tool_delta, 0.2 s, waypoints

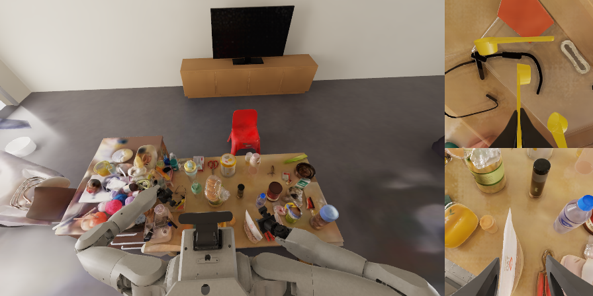R 204 1091 355, -35 71 62, 87 0 49, 45. L -423 1307 579, 17 97 17, -66 24 -71, 2. Camera 1395, -1 77 64, 100 2 0

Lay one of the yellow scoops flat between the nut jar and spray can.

R499498501500500500501 L504501474499501500498
